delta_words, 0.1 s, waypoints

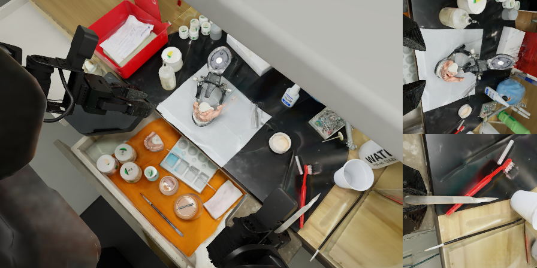R 199 753 13, 58 81 11, 56 -29 -77, 15. L -126 630 308, 73 66 18, 53 -38 -76, 47. Camera 761, 0 94 34, 100 0 0

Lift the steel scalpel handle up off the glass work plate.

R up 4 tipaway 0 close 10 L down 1 tipaway 0 close 1
